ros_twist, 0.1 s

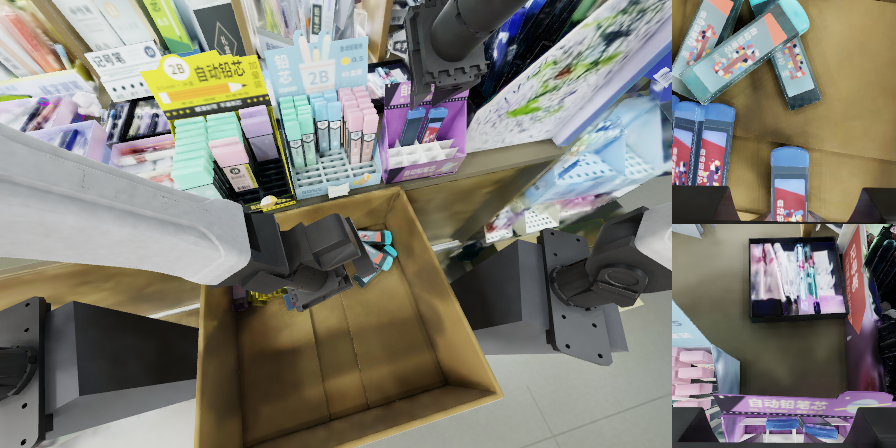R 289 -217 271, 59 0 -81, 6 -100 4, 34. L 78 7 34, 8 -31 -95, -97 -25 -1, 27. Camera -42 -28 519, 48 -7 -88, -14 -99 0

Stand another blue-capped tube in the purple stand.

right_twist: {linear: {x: -0.084, y: 0.037, z: 0.052}, angular: {x: 0.22, y: -0.27, z: 0.52}}
right_gripper: {position: 0.040}
left_twist: {linear: {x: 0.011, y: -0.006, z: 0.141}, angular: {x: -0.53, y: -0.06, z: -0.20}}
left_gripper: {position: 0.017}
